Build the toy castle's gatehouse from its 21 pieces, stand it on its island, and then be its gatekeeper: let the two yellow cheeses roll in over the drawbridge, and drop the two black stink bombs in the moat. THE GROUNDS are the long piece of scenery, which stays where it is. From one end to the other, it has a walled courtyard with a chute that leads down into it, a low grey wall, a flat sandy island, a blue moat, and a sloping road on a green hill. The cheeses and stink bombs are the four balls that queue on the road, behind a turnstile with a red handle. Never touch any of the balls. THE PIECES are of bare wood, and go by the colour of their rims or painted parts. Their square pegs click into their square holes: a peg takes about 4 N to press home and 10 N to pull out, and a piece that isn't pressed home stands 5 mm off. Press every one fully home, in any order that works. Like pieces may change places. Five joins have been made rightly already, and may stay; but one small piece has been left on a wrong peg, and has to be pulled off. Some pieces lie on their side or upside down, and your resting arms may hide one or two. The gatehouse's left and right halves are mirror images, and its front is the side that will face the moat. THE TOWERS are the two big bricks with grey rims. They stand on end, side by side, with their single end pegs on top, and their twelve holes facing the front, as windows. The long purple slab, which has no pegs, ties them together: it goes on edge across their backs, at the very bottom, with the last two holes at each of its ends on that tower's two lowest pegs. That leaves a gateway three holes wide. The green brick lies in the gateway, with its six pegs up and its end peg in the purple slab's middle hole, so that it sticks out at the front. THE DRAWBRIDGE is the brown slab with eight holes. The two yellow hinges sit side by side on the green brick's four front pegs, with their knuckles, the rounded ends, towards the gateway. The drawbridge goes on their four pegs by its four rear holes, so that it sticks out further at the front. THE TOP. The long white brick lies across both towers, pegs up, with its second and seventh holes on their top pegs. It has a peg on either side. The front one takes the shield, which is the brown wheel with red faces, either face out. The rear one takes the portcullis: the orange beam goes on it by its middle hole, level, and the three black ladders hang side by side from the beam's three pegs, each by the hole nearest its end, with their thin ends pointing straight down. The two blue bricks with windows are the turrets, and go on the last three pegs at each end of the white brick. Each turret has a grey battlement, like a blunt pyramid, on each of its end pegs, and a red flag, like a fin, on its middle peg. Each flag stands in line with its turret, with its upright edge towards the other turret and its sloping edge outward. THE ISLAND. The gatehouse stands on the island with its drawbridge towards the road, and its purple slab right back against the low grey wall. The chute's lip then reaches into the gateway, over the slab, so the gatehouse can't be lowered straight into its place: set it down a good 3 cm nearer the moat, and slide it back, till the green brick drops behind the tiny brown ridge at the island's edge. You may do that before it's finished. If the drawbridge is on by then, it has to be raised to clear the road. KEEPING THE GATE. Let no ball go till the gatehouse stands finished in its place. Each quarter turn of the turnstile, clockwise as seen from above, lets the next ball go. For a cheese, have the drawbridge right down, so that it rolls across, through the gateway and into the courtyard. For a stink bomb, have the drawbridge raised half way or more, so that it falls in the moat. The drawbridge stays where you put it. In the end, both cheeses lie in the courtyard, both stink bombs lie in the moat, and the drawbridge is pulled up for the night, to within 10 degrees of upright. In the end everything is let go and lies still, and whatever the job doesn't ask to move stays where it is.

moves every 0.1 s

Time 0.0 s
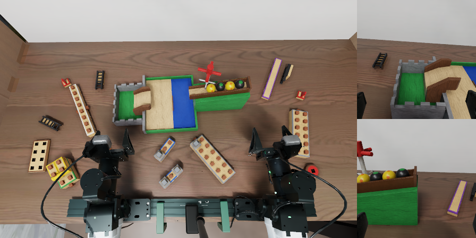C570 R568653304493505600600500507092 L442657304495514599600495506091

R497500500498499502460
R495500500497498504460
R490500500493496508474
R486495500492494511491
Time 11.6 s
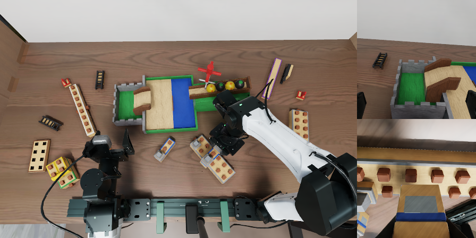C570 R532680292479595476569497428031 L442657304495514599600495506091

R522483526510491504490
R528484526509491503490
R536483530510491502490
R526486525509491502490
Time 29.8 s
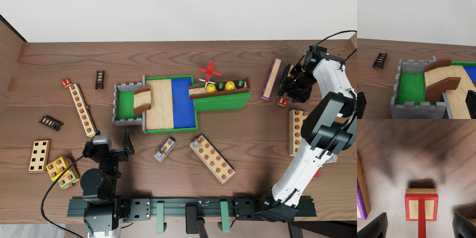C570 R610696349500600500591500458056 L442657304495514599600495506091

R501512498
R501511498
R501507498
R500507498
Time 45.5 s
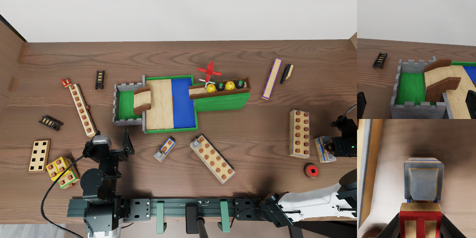C570 R639689295499599516600500503030 L442657304495514599600495506091

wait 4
R501500502
R502500504
R502500504
R502500504
R502500504
R502500504
R503500503
R503500503
R503500503
R503500503
R503500503
R503500503
R502500502
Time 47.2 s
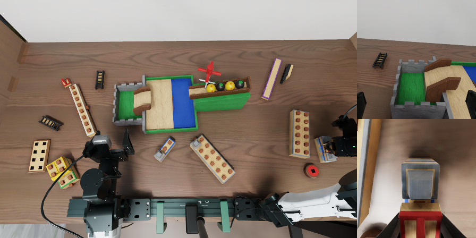C570 R640689295500599517600499503030 L442657304495514599600495506091

R501501501
R500502501
R500502501
R500502500
R499502500
R499502500
R499502500
R499502500
R499502500
R499502500
hold
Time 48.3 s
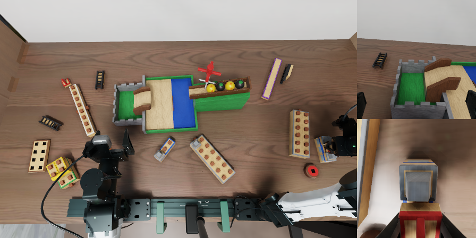C570 R640689296500599517600499503030 L442657304495514599600495506091

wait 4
R500500499501500500490
R499500498
R499500497
R499500496
R499500497
R499500497
R499501497500499500490
R499501497498500500490
R499501497497500500490
R499501497495500500490
R500501498494500499490
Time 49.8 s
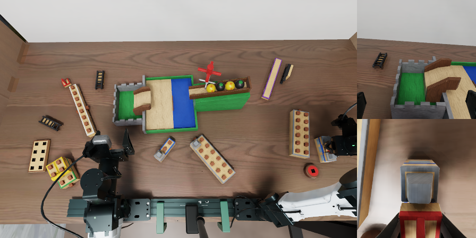C570 R640689296500599515600500503030 L442657304495514599600495506091

R501501498493500499490
R501501497493500499490
R502501497493501499490
R501501497493501499490
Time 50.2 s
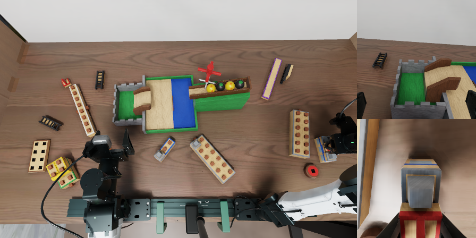C570 R640689296500600509600500504030 L442657304495514599600495506091

R502501497493501499490
R502501496493501499490
R502501496494500499490
R501501496496500499490
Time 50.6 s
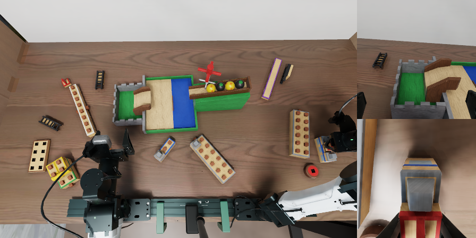C570 R640689297500600504600500503030 L442657304495514599600495506091

R501501496497500499490
R501501496
R501501496
R501501496
R501501496
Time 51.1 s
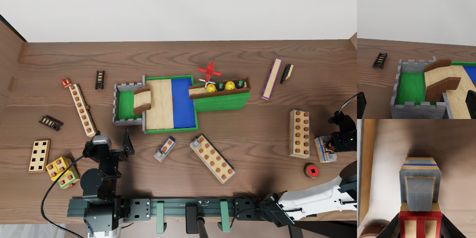C570 R640689296500600503600499504030 L442657304495514599600495506091

R500501497
R500501497
R500501497
R500501498
R500501498
R500501498
R500501498
R500501498
R499501498
R499501498
R499501498
R499501498
R499501498
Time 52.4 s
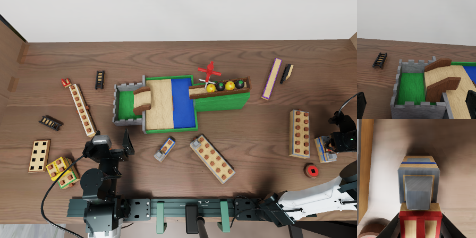C570 R640689296501600502600499503030 L442657304495514599600495506091

R499501498
R499501498
R499501498
R499501498
R499501499
R499501499
R499502498499501500490
R498502497
R498502497
R498502497
R498502497
R498502497
R498502497
R498502497
R498502497
R498502497
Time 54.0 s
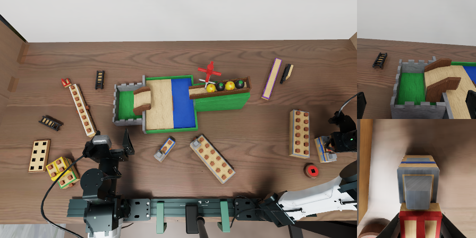C570 R640689296501600502600499503030 L442657304495514599600495506091

R499494498
R500486499500500500490
R501486500
R505486506503500498490
R506489507504500498490
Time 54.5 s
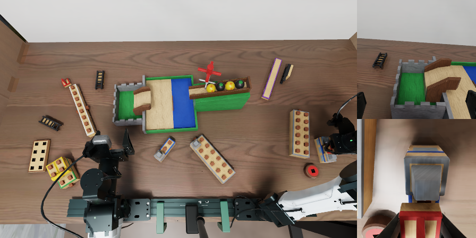C570 R638689293499600497600501503030 L442657304495514599600495506091

R505491508503500498490
R505491508504500498490
R505491508504500498490
R504491509504500498490
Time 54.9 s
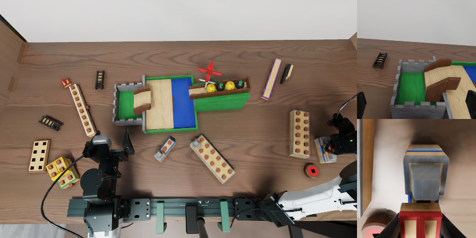C570 R639689293499600497600501502030 L442657304495514599600495506091

R504491509504500499490
R504491509504500499490
R504491509505500499490
R504491509505500499490
R504491509505500499490
R504491509505500499490
R504491509505500499490
R504491509504499499490
R504491509504500499490
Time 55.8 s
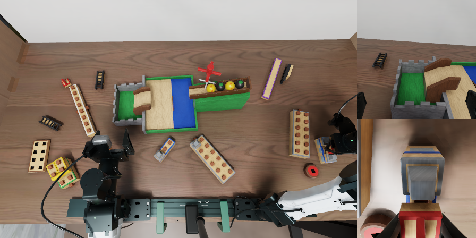C570 R639689293500600497600500502030 L442657304495514599600495506091

R503493507504500499490
R501494506503500500490
R500495505503500500490
R501495505503500500490
R501495506503500500490
R501495506503500500490
R501495506503500500490
R501495505503500500490
R501495506503499500490
R500495505
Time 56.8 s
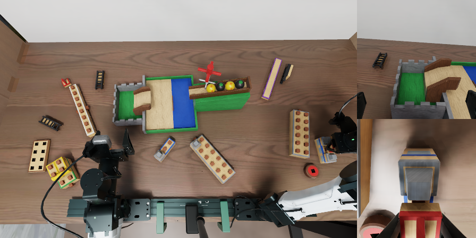C570 R640688294501600498600499502030 L442657304495514599600495506091

R500496504
R500496504
R500496504
R500496504
R500496504
R500496504
R500496503
R500497502
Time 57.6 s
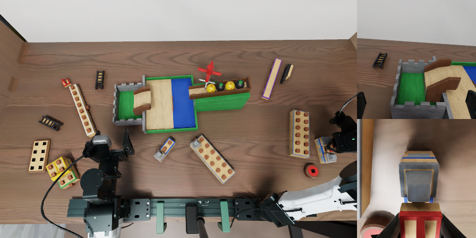C570 R640688295500600499600500502030 L442657304495514599600495506091

R500497501
R500497501
R500497501
R501497501
R501497501
R501497501
R500498501
R500498501
R500500500505500499490
R500503500510500500490
R497506498514500501490
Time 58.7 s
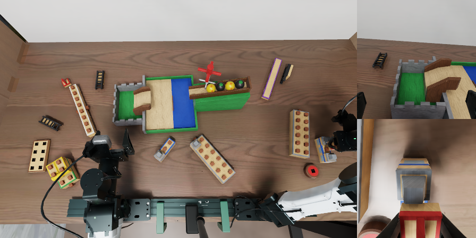C570 R641686297503600507600497502030 L442657304495514599600495506091

R492511493514500503490
R490511493509499504490
R490509495504498504490
R492507497502498503490
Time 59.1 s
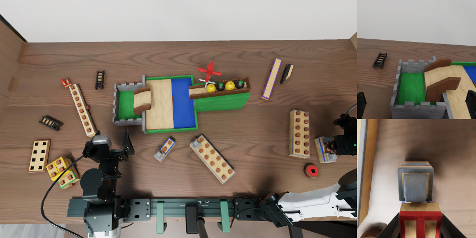C570 R640687296502599516600498501030 L442657304495514599600495506091

R494507496
R494507495
R495507494
R495507494
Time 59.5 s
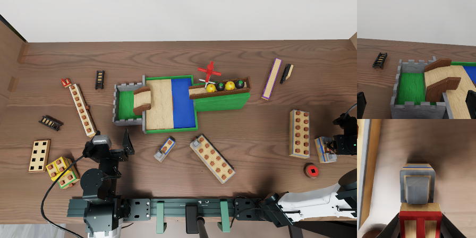C570 R640687297501598517600499502030 L442657304495514599600495506091

R495508493
R495507494
R495507493
R495507493
R495507493
R495507493
R495507494
R495507494
R497505495
R498504496
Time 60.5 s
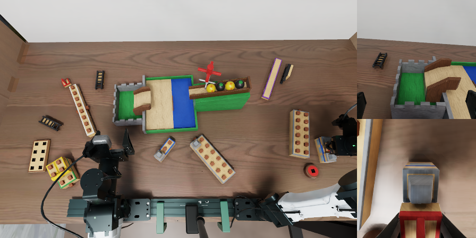C570 R639688296501599517600499502030 L442657304495514599600495506091

R498504496
R497504496
R497504496
R498504497
R498503498
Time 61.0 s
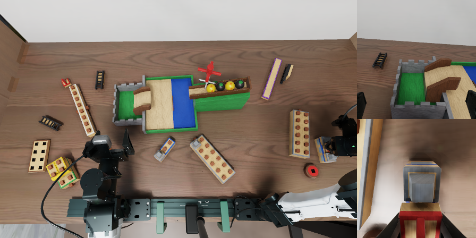C570 R639689296500599517600499502030 L442657304495514599600495506091

R498503497
R498503497
R498503497
R499503498
R498503498
R498503498
R498503498
R498503498
R498502498
R499502498
R500501498
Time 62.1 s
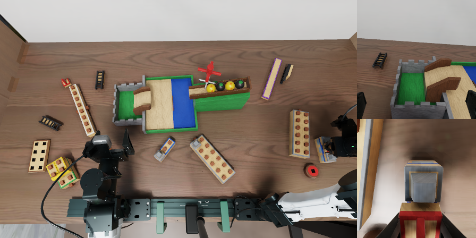C570 R639689295500599517600500502030 L442657304495514599600495506091

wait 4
R500501499
R502501498
R502500498
R501500498
hold
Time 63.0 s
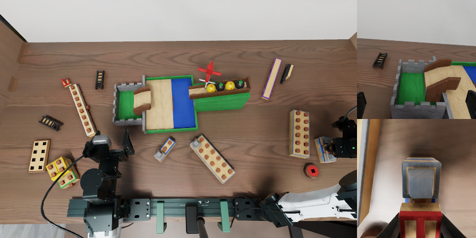C570 R639689294500599517600500502030 L442657304495514599600495506091

hold
R500501499498500500490
R500501500497500500490
R500501500495500500490
R501501500494501499490
R503501500492501499490
R504501501492501499490
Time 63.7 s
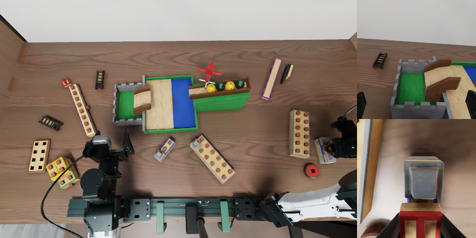C570 R639689294499599514600500503030 L442657304495514599600495506091

R506501502491501498490
R506503503491501498490
R505505503491502499490
R506505503491502499490
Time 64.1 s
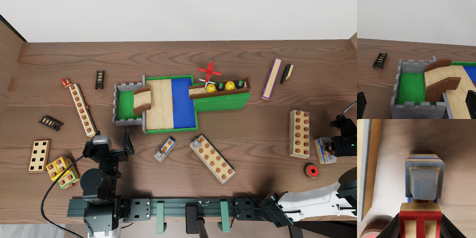C570 R639689294500600508600500503030 L442657304495514599600495506091

R506504503491502499490
R506504503492502499490
R506503503494502498490
R506503502495501498490
